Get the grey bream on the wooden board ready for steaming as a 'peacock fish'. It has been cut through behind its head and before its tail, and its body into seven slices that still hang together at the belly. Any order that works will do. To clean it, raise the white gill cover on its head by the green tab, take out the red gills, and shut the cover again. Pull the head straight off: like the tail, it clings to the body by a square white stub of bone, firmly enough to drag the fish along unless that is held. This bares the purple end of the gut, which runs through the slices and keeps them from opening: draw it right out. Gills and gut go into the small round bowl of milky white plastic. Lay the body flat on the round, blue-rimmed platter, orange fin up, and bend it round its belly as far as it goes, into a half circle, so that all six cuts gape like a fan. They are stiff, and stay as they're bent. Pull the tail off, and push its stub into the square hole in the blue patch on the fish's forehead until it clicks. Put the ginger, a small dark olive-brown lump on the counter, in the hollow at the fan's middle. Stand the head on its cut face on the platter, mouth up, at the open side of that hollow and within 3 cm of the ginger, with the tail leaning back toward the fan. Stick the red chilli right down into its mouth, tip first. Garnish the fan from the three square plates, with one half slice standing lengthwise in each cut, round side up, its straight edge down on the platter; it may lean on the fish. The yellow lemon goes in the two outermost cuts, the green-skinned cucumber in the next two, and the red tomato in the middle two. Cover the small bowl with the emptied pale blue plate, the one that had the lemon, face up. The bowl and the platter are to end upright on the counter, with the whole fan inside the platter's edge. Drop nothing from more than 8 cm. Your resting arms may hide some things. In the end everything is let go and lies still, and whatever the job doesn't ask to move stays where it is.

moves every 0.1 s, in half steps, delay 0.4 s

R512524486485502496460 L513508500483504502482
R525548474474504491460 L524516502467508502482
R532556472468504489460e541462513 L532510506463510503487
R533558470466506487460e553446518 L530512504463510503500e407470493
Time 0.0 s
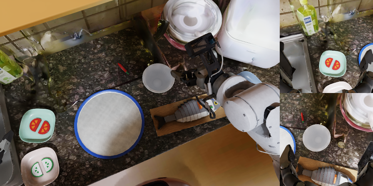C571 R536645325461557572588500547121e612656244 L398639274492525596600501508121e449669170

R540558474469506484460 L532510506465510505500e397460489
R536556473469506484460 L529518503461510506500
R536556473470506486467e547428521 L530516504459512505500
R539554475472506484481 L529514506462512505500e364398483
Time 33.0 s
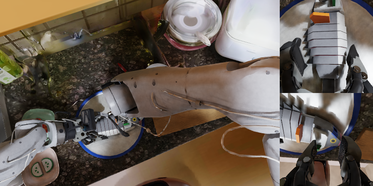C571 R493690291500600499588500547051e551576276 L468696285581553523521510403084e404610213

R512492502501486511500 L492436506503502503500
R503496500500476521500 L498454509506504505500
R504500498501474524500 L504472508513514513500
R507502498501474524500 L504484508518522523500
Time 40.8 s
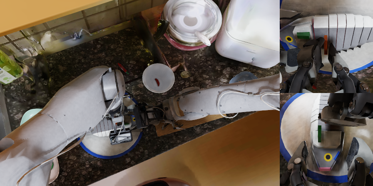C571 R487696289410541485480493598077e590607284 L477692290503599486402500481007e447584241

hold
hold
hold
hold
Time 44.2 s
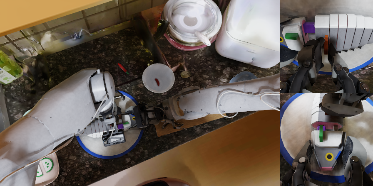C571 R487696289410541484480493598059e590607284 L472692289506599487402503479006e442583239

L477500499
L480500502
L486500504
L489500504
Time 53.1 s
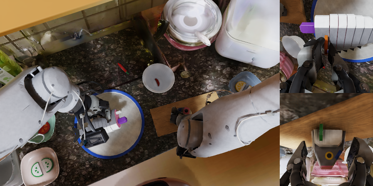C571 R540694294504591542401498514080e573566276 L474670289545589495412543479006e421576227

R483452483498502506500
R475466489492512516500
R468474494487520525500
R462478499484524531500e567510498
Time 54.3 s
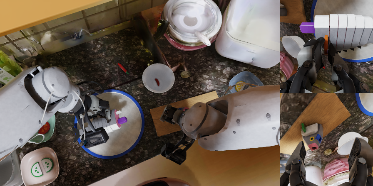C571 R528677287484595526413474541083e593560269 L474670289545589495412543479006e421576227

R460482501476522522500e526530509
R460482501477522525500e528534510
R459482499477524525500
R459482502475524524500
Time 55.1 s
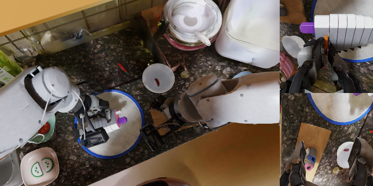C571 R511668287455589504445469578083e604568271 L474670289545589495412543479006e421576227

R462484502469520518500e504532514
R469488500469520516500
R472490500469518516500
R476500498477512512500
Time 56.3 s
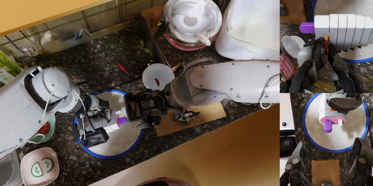C571 R494662287431571485478500598083e603579276 L474670289545589495412543479006e421576227

R493508496
R497504497
hold
hold
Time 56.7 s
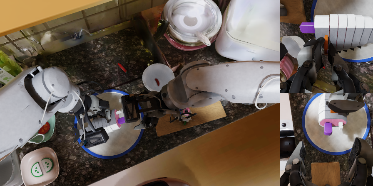C571 R492664287431571485478500598083e601579277 L474670289545589495412543479006e421576227

R490514497500498500460
R483524496500498500460
R485520496500500500460
R487516494500500500475
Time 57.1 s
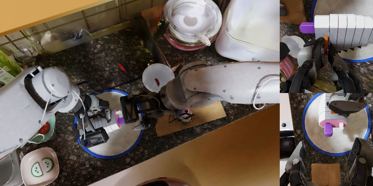C571 R492665286431571485478500598083e601579277 L474670289545589495412543479006e421576227

R485516496500500500487
R491514495
R493510496
R490510497
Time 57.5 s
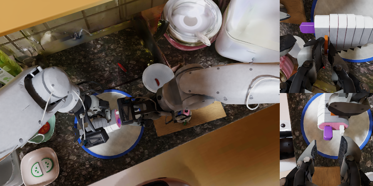C571 R489668286431570485478500598036e598581279 L474670289545589495412543479006e421576227

R490512497
R490512497
R490510497
R490510497
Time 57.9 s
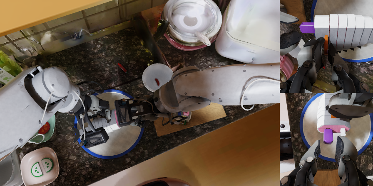C571 R487670286431571485478500598028e596582280 L474670289545589495412543479006e421576227

R494506498
R498504499
hold
hold
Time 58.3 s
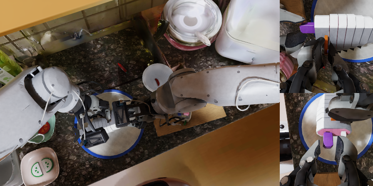C571 R485672285431571485478500598028e594583281 L474670289545589495412543479005e421576227

R498502499500500500472
R498502499500500500472
R498500499500498500482 L500498500
R498500499500498500482
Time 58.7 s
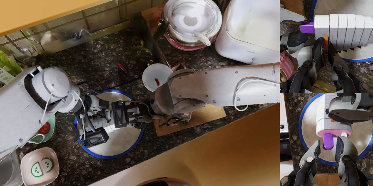C571 R485672285431571485478500598028e593583281 L474670289545589495412543479005e421576227

R509496502500500500482
R517492504
R533484507
R545480509
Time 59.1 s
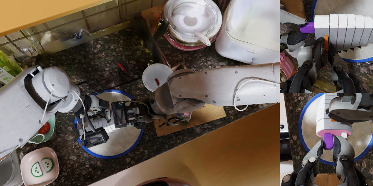C571 R485672285431571484478500598019e593583281 L474670289545589495412543479005e421576227

R557474513
R561470514
R557472516 L500496500
R550474518e559512473 L502492501500498503496
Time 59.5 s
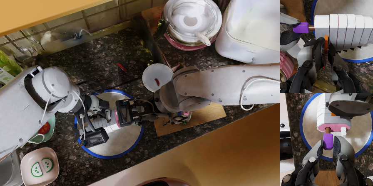C571 R488671286431570484478500597019e596582280 L474670289545589495412543479005e421576227

R542478530503506497490e546512479 L505472504495494509496
R532480540504510498490 L510454506493490512496
R529482550505512497490 L514456512497490510496
R532486561505514494490 L514470512498492509496
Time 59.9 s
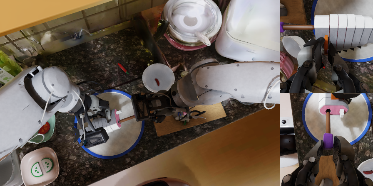C571 R500665289431571484477500597019e608581275 L474669289545589495412543478005e422575227

R534492565505516494490 L512490510496494507496
R533498564505514497490 L517502511496494507496
R534506562505514497490 L509526508495492509496
R536510564505514497490 L507544504495490512496
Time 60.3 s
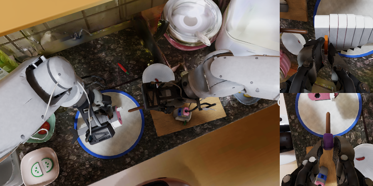C571 R507662297432573491484498599019e614582271 L476662290539592494411536471006e425571227

R532520558505516494490e510520501 L503562500492486516496
R530530554505518494490e509524502 L504570498490484518496
R524536540505518497490 L503570500492484516496
R520538532504516498490 L503564500493486515496
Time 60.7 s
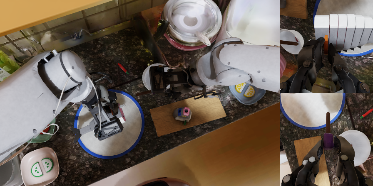C571 R513662308434575499492495600019e616582270 L478662292535594494411531466006e429570229

R511526515501508498490 L501540498495492509496
R510522513501508498490 L501534498494488510496
R509522518504508498490 L499534502494484516496
R508520509 L501528498495490512496
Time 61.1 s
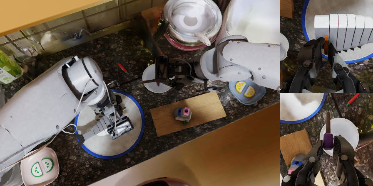C571 R519667320437577511505490599019e617585270 L479676292523597492413517454006e435576235

R506516508501508498490 L501524498497490510496
R507514511504512498490 L497524500497488513496e539498512
R504514501501506498490 L503520497496492507496e544490510
R504514498501506498490 L494514501499498507496
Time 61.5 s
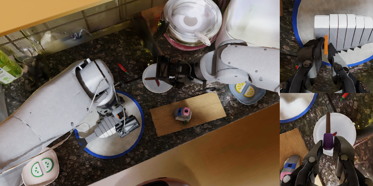C571 R521671323438577516510488599019e617587271 L479682292515598491416508446006e439580238

R505512504503508500490 L489512507
R504514501503508500490 L497514500
R506514502503508500490 L497518497
R504514501501506498490 L497518497e520498504
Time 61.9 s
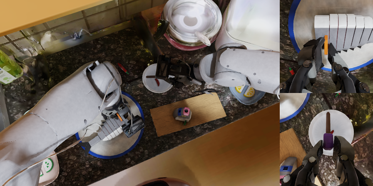C571 R522673325440577522517485597019e617587271 L480686292510599489420502441006e445580240

R504512501501506498490 L498518499e525496505
R501508498 L493510502
R499506494 L493504502
R500504497
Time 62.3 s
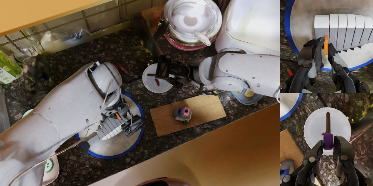C571 R523675327442576528522482596019e617588271 L480688292510599489420501440006e446581240

R500504497
R500502497
hold
hold
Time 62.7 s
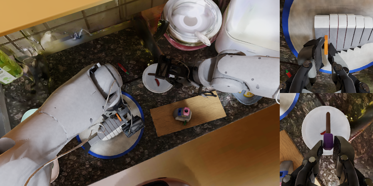C571 R523676327443576530524482595018e617589271 L479690292509599489420501440006e449581241

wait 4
R501516498 L499506502
R500526500 L499514502
R502524501 L498512499
R502518504 L501506498
R502518504
R502514504 Le513494500
R502512501 Le514492502
R500512503
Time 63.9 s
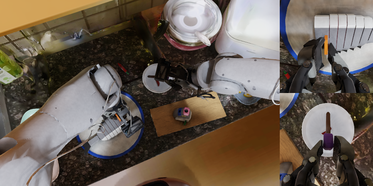C571 R523680327443577529524482595018e616590272 L479691292509599489420501440006e449582241

R500514503
R500514503
R500514503
R502512501
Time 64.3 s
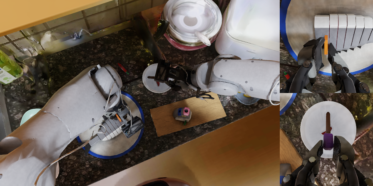C571 R523683327443577529524482595018e615591273 L479692292509599489420501440006e451581241

R503508503
R502502504
hold
hold
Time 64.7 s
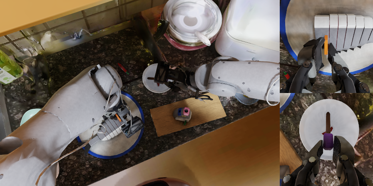C571 R523685327443577529524482595018e614591274 L479692292509599489420501440006e451581241

hold
R500500503502502501514 L500500500500500500526
R500500500502500501512 L500500500500500500526
R503492497500500500511 L497492500500500500520
R504486495 L497484500
R508464494 L496470502
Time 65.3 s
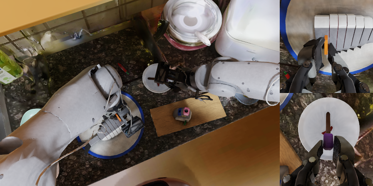C571 R523686327443577529524482595018e614592274 L479691292509599489420501440006e451581241

R512448492 L493462502
R508446491 L488468495500512500500
R502454491 L483478489502524501500
R491472482497492500500 L480490481502532501500
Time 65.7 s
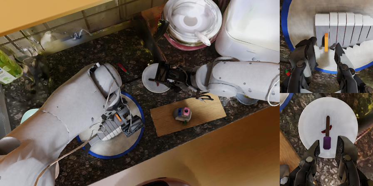C571 R524684327443577530525481595030e615591273 L479689293509599489420501441030e451579240

R482484477494486501500 L477494478503534503500
R468498473494480501500e488506511 L475496477503536503500
R458506470494478501500e476508519 L476496475502536501500
R451518465492476501500 L475498474500536503500
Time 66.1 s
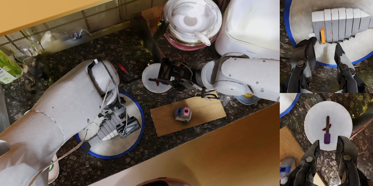C571 R525675325443577529524482595030e619589270 L477683292508599489413502451030e451574239

R448520462492474501500 L475500474500536503500
R448520462493476502500 L475502474500538503500
R450518461495476503500 L472504474497538503500
R450520461493476505500 L473504473497536503500
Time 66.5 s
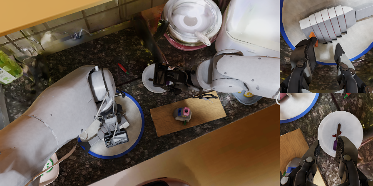C571 R519675320440577519512486598030e617589271 L473683288505599490404502472030e450570237

R448520462493476505500e462524523 L475504474500536503500e484490492
R450520463493476505500e464528522 L476506475500536503500e484490492
R453518463492474506500 L481506476498536499500
R459516468492472509500 L481508476497538500500
